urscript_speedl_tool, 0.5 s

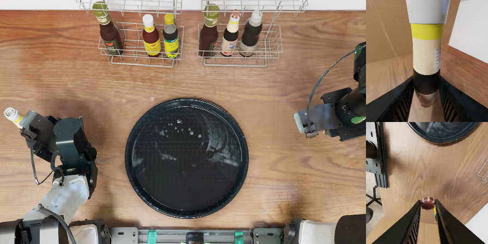R 327 661 224, -1 100 1, -26 -1 96, 28. L -387 737 247, -86 23 46, 47 0 88, 43. Camera 896, 0 94 34, 100 0 0

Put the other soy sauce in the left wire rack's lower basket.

speedl(in_tool([0.000, 0.000, 0.000, 0.00, 0.00, 0.00]), a=5) # right
rq_move(186) # right
speedl(in_tool([-0.007, 0.074, -0.050, -0.27, 0.00, 0.04]), a=5) # left
rq_move(255) # left
